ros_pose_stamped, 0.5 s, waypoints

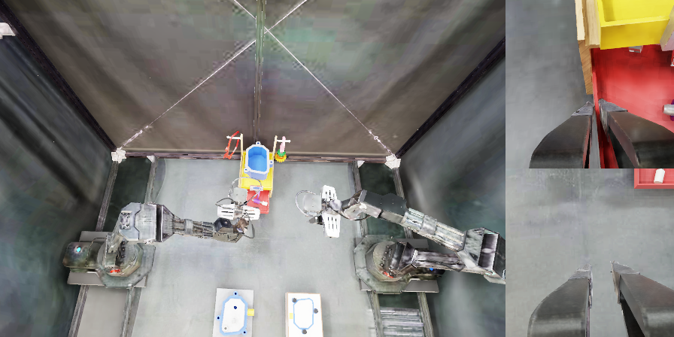R 102 -169 227, 1 52 -85, 100 0 1, 12. L 229 59 48, 79 -2 -61, -5 -100 -3, 2. Camera -167 16 1135, 44 0 -90, 2 -100 1
right_pose: {position: {x: 0.1016, y: -0.1687, z: 0.2266}, orientation: {x: -0.680, y: -0.681, z: -0.195, w: 0.187}}
right_gripper: {position: 0.0121}
left_pose: {position: {x: 0.2289, y: 0.0593, z: 0.0476}, orientation: {x: -0.897, y: 0.028, z: -0.440, w: 0.002}}
left_gripper: {position: 0.0023}

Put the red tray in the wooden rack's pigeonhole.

right_pose: {position: {x: 0.1015, y: -0.1688, z: 0.2267}, orientation: {x: -0.680, y: -0.681, z: -0.195, w: 0.187}}
right_gripper: {position: 0.0111}
left_pose: {position: {x: 0.2477, y: 0.0568, z: 0.0414}, orientation: {x: -0.896, y: 0.031, z: -0.442, w: 0.006}}
left_gripper: {position: 0.0000}
